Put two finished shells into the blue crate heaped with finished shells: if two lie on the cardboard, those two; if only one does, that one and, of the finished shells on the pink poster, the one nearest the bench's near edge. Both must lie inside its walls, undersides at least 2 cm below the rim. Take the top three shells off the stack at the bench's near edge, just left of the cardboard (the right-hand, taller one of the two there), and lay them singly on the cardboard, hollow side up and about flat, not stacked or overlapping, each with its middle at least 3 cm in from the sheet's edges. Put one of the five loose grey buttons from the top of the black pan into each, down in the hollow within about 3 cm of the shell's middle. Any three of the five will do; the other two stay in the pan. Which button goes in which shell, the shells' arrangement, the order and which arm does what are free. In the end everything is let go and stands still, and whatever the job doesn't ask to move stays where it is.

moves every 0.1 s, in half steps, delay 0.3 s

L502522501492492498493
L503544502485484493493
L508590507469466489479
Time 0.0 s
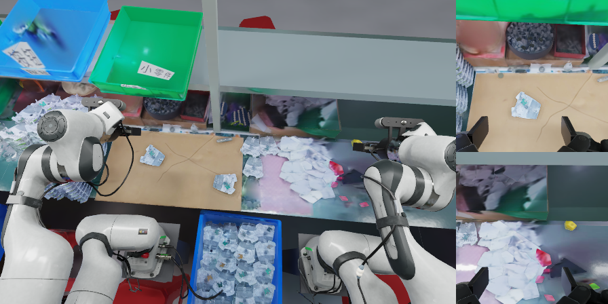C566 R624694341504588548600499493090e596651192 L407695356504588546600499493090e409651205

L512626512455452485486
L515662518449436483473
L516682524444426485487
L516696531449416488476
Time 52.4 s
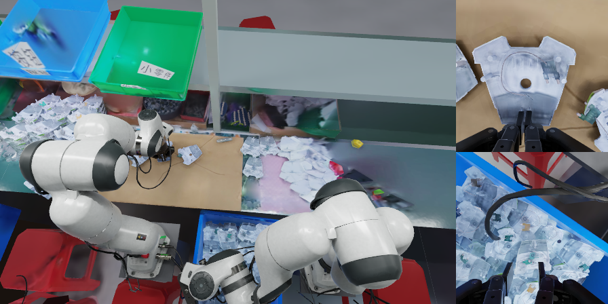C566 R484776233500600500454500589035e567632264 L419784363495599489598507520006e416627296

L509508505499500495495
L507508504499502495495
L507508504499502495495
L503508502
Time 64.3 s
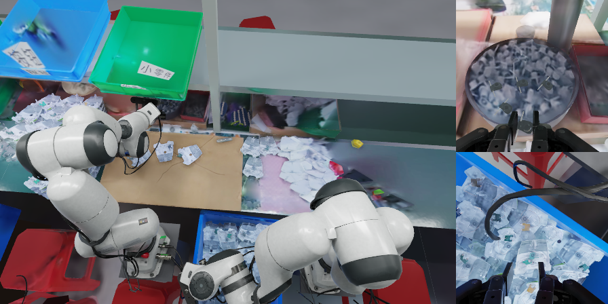C566 R484776233500600500454500589035e567632264 L413759419509571570599500487023e404634309

L520514335474498505490
L521534329473496507490
L520554330473496507490
L517572363475496506490
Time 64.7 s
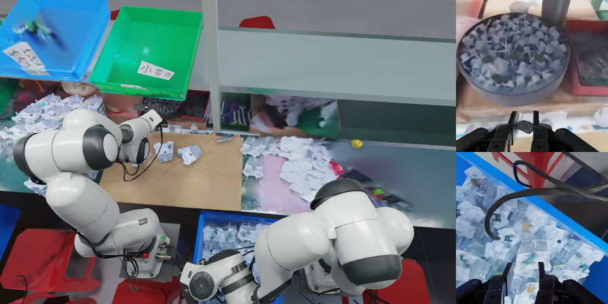C566 R484776233500600500454500589035e567632264 L415764406509578562599499486023e405632305

L511582397479500508490
L500572442484502507490
L496566472490502505490
L490552489495502504490
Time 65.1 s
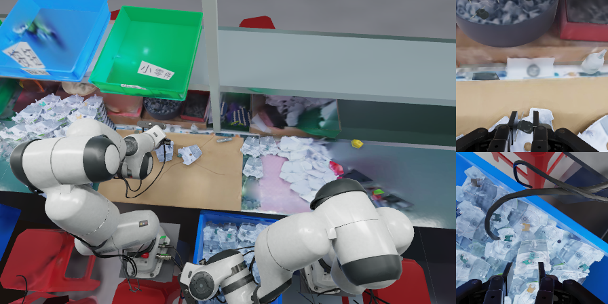C566 R484776233500600500454500589035e567632264 L419774383507586550599498489023e409629299

L487540502
L489524507
L491514511501502505490
L491506511503502507490
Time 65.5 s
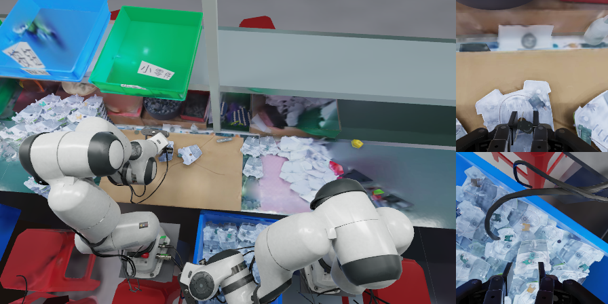C566 R484776233500600500454500589035e567632264 L420783376507590543599498489023e410631304

L492500509503502507490
L493498508504502505490
L491498507504502505490
L492498505
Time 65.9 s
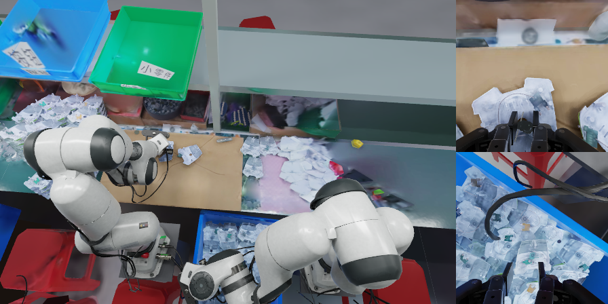C566 R484776233500600500454500589035e567632264 L419785377507590543599498489023e409633308

L495500504
hold
hold
hold
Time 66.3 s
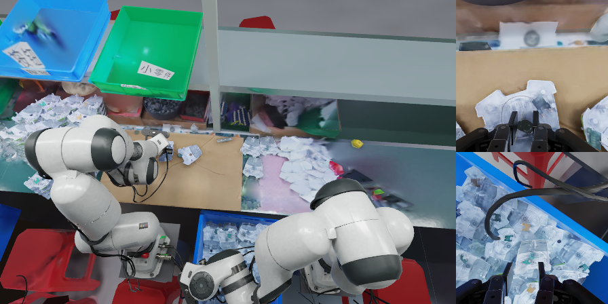C566 R484776233500600500454500589035e567632264 L418785377505590544599500488023e410633308

hold
hold
hold
L500498500500500500515
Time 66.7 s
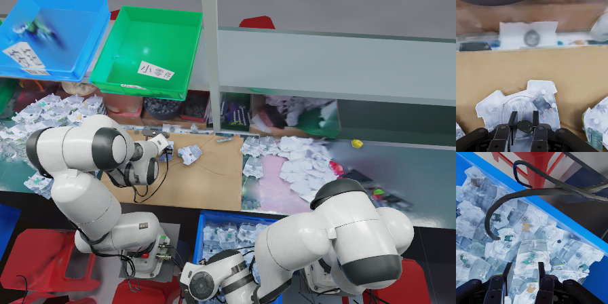C566 R484776233500600500454500589035e567632264 L418785377505589544599500488023e410633309

L500498500500500500515
L501498498500500500515
L501496498500500500507
L501476503503500499500
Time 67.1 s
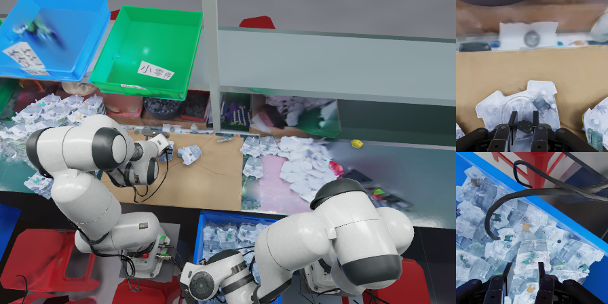C566 R484776233500600500453500589035e567632264 L418785378505589544599500488026e410633309

L500456507505500499500
L497414533515498498500
L493374554524498498500
L482356596535494496500
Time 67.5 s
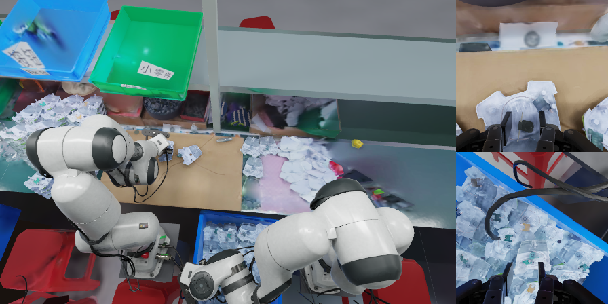C566 R484776233500600500453500589035e567632264 L418785378505589545599500488037e410633308

L473356626541492494500
L471388648539490493500
L473424661533492492500
L482466657523494493500
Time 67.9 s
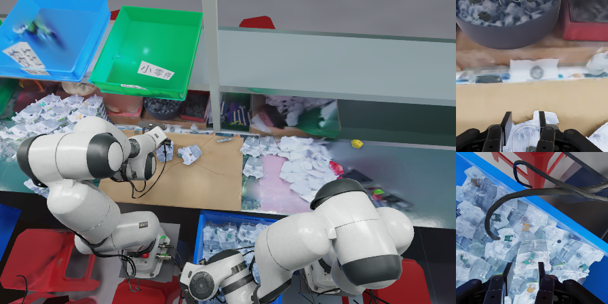C566 R484776233500600500453500589035e567632264 L417771389505583556599502489037e410630302

L485498652517494491500
L489516627511496493500
L490520602508496495500
L493516570505498496500
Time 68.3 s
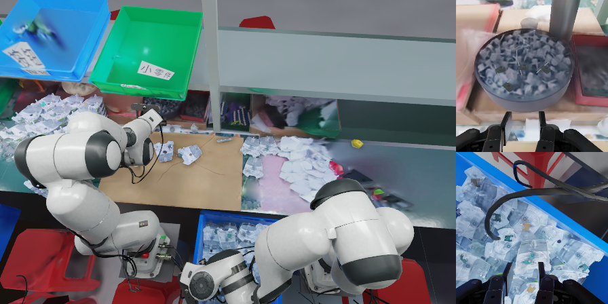C566 R484776233500600500453500589035e567632264 L413756411503572570600503493037e409631303

L494506548
L497500528
L498496515
L498498508
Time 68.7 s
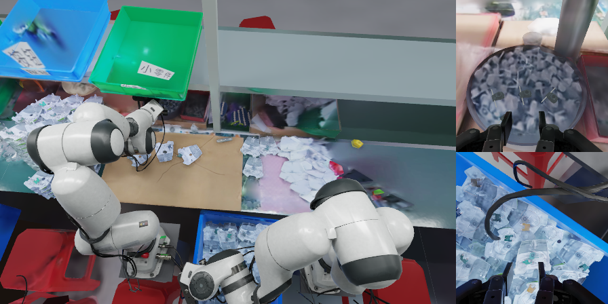C566 R484776233500600500453500589035e567632264 L412759425504569572600500494037e406637313

L497500505
L496500502
L496500502
L496500502
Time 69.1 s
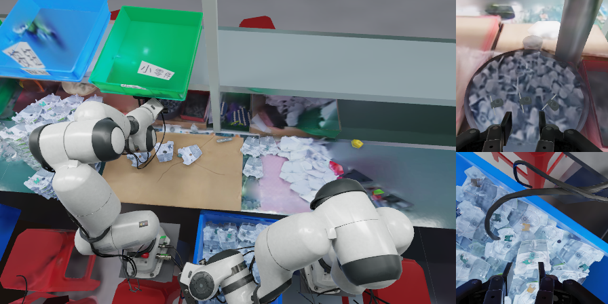C566 R484776233500600500453500589035e567632264 L412759428504568573600500494037e406638315

hold
hold
hold
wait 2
L504510521
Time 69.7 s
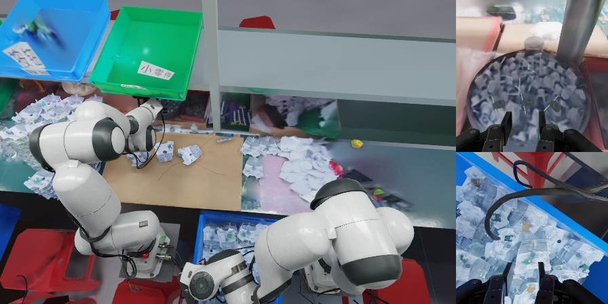C566 R484776233500600500453500589035e567632264 L412758428504568573600501494037e406638315

L505518543
L504526551
L505534554
L503534549
L502532543503500499500
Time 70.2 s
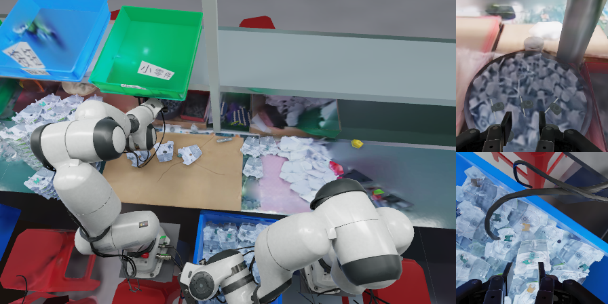C566 R484776233500600500453500589035e567632264 L412759430504568573600500494037e406639317

L499524532
L498518522
L498510511
L498504503
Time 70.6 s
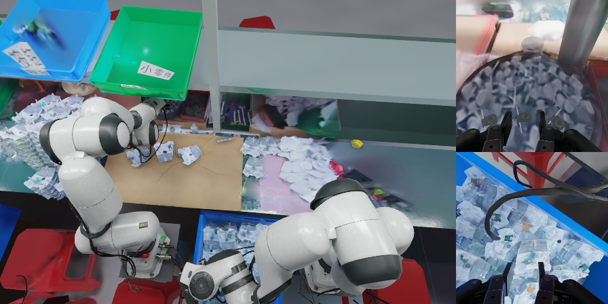C566 R484776233500600500453500589035e567632264 L413764437505569573600500494037e406644322

hold
L498504499
L498504499
L498504499
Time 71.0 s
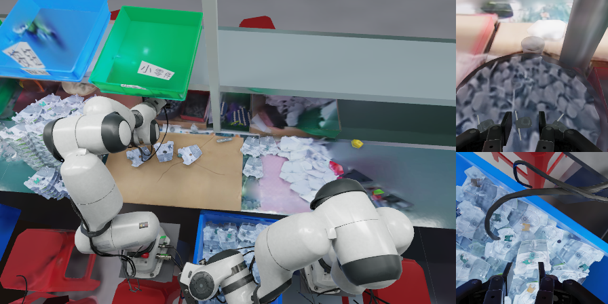C566 R484776233500600500453500589035e567632264 L413766439505568573600499494037e406646324

L498506499
L497506498
L498506496499500502463
L498508496499500502463
L498508496497498501465
L502510497497498501477
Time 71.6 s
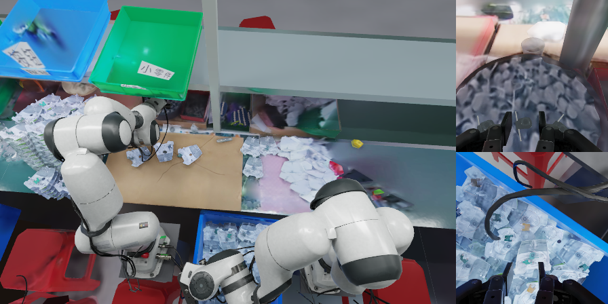C566 R484776233500600500453500589035e567632264 L413766439505567574600500494037e406646325

L500500496497498501478
L501492494497500501478
L501488494
L501484494
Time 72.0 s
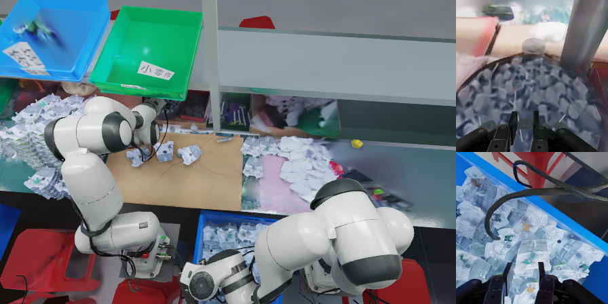C566 R484776233500600500453500589035e567632264 L412766439504567574600500494023e406647325

L501484494
L501484494
L501484494
L501484494
L500478484
L500470472
L499462460
L498456450
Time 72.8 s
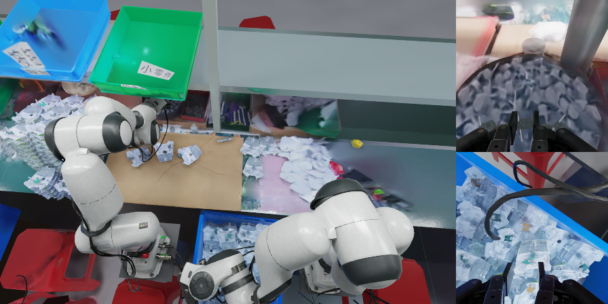C566 R484776233500600500453500589035e567632264 L412765439504567574600500494023e406646325

L496462444
L496466441
L495474450
L497480458
